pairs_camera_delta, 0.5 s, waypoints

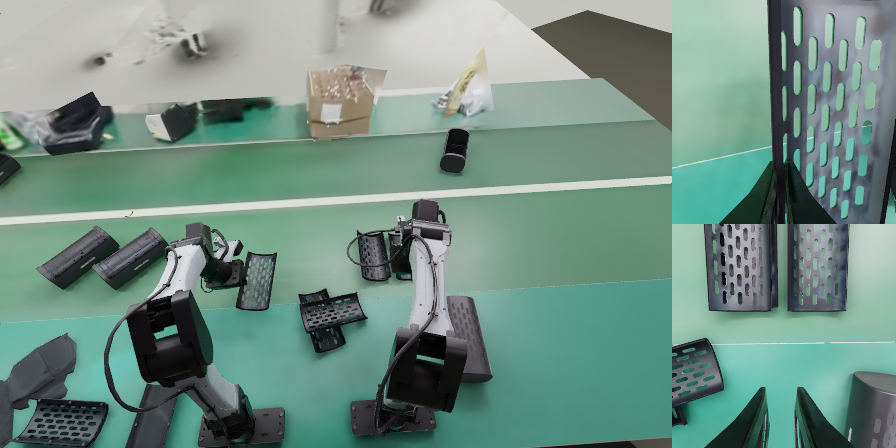R 182 111 818, 0 36 93, 100 -6 2, 19. L -270 166 897, 32 41 85, 95 -19 -26, 7. Camera 896, -3 -64 -77

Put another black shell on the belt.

R: position x=-4 y=-2 z=+4 grip=+12 | L: position x=-24 y=-7 z=+16 rotation rx=-0.1 ry=+0.1 rz=-0.5 grip=-7
